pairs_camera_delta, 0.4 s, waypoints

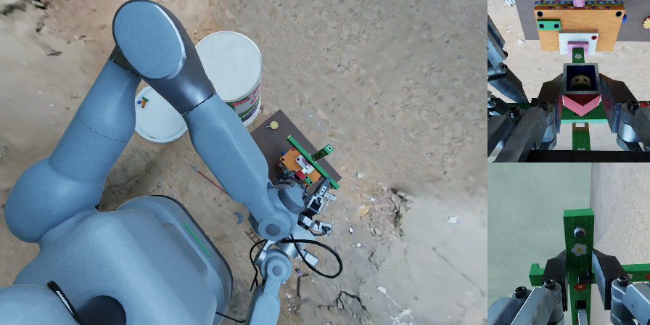R 250 54 755, 54 -83 13, 1 16 99, 22. L 163 43 756, 37 -20 91, -67 -73 11, 30. Camera 1205, 0 -14 -99

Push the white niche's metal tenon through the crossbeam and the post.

R: position x=+0 y=+0 z=+0 rotation rx=+0.0 ry=+0.1 rz=-0.1 grip=-22 | L: position x=+0 y=-4 z=+0 rotation rx=-0.6 ry=+0.2 rz=+0.7 grip=-29
